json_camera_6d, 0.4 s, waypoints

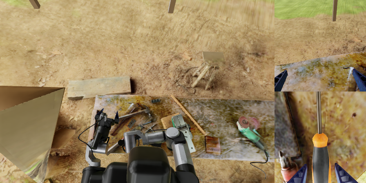R -58 401 1250, 1 30 95, 50 82 -26, 44. L -197 139 1174, 17 -75 64, 98 17 -6, 103. Camera 1327, 1 -43 -91
{"right": {"position": [-0.058, 0.401, 1.250], "rotation": [0.864, -0.483, 0.141, 0.503, 0.823, -0.264], "gripper": 0.044}, "left": {"position": [-0.197, 0.139, 1.174], "rotation": [0.067, -0.644, -0.762, 0.983, 0.174, -0.061], "gripper": 0.103}}

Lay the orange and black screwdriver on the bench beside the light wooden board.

{"right": {"position": [-0.058, 0.404, 1.255], "rotation": [0.864, -0.483, 0.141, 0.503, 0.823, -0.265], "gripper": 0.044}, "left": {"position": [-0.197, 0.139, 1.174], "rotation": [0.067, -0.644, -0.762, 0.983, 0.174, -0.061], "gripper": 0.103}}
